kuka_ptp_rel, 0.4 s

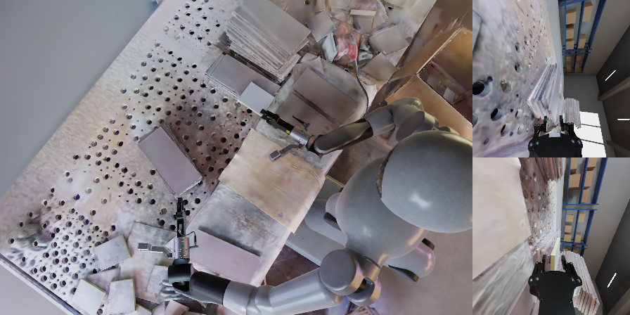R joints 7 35 -56 -111 -56 61 2, 455 -144 117, 97 -5 -23, 23 -2 97, 42. L joints -33 45 28 -41 -100 63 -35, 540 334 110, 60 -76 -26, 16 -21 97, 33. Camera 339 255 1281, 10 -16 -98, -84 -54 0

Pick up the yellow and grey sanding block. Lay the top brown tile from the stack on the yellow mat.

R: PTP_REL {A1 -1.07, A2 -2.94, A3 4.49, A4 2.77, A5 -3.73, A6 -4.44, A7 3.22}
R: GRIP(36.9)
L: PTP_REL {A1 -2.52, A2 -2.30, A3 2.23, A4 3.35, A5 1.52, A6 -0.98, A7 -1.56}
L: GRIP(31.7)
